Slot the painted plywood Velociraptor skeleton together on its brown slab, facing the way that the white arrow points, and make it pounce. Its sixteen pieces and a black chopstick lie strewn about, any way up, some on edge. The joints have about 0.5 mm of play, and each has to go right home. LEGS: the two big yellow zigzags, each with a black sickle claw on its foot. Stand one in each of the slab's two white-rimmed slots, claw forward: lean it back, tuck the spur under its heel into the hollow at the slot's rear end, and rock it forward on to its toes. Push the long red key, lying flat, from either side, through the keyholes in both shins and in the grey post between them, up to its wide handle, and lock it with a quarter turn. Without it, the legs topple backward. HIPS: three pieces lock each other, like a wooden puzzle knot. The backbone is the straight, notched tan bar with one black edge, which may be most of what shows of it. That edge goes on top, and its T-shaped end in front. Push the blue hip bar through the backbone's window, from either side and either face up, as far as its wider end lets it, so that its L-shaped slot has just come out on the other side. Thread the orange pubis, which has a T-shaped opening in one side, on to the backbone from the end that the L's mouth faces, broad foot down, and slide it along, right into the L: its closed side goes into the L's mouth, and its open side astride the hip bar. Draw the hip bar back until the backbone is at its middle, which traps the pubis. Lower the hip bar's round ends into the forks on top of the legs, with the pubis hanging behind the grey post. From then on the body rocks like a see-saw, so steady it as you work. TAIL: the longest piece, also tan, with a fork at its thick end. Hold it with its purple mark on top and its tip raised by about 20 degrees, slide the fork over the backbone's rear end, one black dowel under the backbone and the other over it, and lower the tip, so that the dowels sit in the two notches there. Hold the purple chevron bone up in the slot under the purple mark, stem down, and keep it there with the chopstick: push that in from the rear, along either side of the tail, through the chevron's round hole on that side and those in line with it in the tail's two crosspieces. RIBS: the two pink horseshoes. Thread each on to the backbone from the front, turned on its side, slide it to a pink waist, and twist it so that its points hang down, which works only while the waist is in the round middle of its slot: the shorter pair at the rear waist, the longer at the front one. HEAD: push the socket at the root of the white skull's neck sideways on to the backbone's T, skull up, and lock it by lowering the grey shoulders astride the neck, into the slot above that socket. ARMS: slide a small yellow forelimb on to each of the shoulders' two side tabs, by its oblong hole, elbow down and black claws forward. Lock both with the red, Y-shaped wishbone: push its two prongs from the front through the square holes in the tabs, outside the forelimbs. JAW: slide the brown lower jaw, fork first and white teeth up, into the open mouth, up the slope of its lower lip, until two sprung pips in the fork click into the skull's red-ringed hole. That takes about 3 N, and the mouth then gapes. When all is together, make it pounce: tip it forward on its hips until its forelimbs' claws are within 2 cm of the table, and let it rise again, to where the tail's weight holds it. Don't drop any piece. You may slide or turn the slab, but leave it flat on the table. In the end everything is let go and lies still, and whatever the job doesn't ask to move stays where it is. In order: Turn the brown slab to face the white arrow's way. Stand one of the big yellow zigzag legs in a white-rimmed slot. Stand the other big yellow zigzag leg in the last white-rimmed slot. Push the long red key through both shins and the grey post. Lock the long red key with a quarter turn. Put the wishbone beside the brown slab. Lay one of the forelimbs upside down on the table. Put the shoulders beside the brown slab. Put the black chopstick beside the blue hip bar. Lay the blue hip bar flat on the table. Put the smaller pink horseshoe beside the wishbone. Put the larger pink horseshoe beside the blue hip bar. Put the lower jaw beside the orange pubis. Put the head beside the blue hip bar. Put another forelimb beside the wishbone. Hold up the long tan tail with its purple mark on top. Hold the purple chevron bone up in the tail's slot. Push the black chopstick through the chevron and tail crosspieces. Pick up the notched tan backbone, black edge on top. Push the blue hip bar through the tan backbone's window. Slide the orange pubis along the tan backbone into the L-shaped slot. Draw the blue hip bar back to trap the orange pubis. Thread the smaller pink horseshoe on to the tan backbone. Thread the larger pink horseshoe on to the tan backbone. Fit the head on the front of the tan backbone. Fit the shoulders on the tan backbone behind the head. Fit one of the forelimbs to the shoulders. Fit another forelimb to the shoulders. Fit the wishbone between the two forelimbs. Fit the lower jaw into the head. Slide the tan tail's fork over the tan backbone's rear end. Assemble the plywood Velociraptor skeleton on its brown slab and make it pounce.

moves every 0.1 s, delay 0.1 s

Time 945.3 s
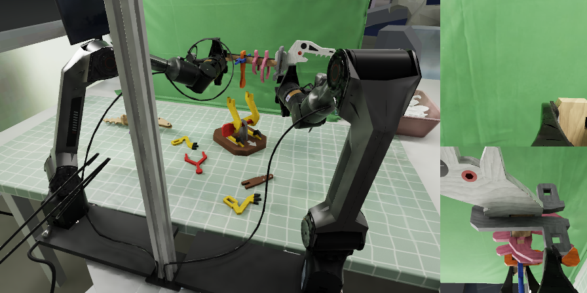C533 R543572452489500599501600500033 L503563492527498596496400499023

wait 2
R497506494497500497518 L489503503499496499490
R494512487494499494518 L479507506498491497490
R487522489490497489510 L470510508497488497490
R482531494486496484500 L466513508496486496490
